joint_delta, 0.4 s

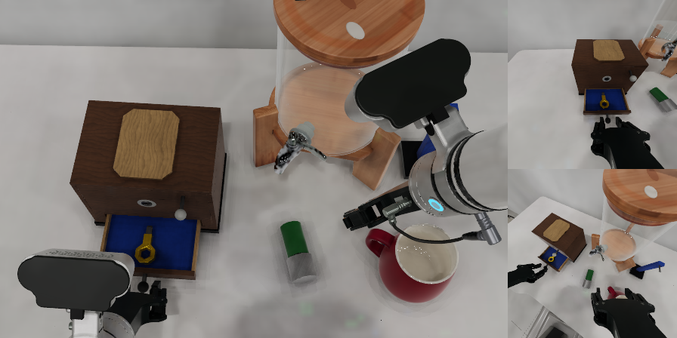R joints 41 97 -100 -114 49 108 30, 345 -142 192, 28 13 -95, 43 -90 0, 62. L joints 1 -111 143 116 12 -73 -51, 296 142 58, 56 -7 -83, -11 -99 1, 32. Camera 111 6 768, 44 -2 -90, -4 -100 0

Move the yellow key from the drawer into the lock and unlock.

L382475386510375372552501
